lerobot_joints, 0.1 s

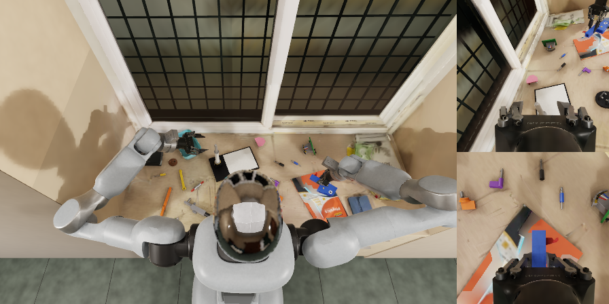R joints 74 22 -150 108 58 -24 -20, 385 -406 102, 24 13 -96, 82 -56 13, 24. L joints 29 -16 8 -112 -37 26 48, 483 153 306, 38 -68 -63, -93 -25 -28, 61. Camera -151 26 1309, 50 2 -86, 0 -100 -2
{"right_j1.pos": 73.5, "right_j2.pos": 22.4, "right_j3.pos": -149.8, "right_j4.pos": 107.7, "right_j5.pos": 58.1, "right_j6.pos": -23.9, "right_j7.pos": -19.5, "right_grip.pos": 23, "left_j1.pos": 28.9, "left_j2.pos": -16.0, "left_j3.pos": 8.2, "left_j4.pos": -111.7, "left_j5.pos": -37.1, "left_j6.pos": 26.4, "left_j7.pos": 47.7, "left_grip.pos": 60}

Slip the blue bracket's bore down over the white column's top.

{"right_j1.pos": 75.2, "right_j2.pos": 25.4, "right_j3.pos": -150.5, "right_j4.pos": 112.7, "right_j5.pos": 52.4, "right_j6.pos": -23.2, "right_j7.pos": -17.0, "right_grip.pos": 0, "left_j1.pos": 31.1, "left_j2.pos": -13.9, "left_j3.pos": 9.1, "left_j4.pos": -119.2, "left_j5.pos": -31.5, "left_j6.pos": 26.3, "left_j7.pos": 39.9, "left_grip.pos": 37}
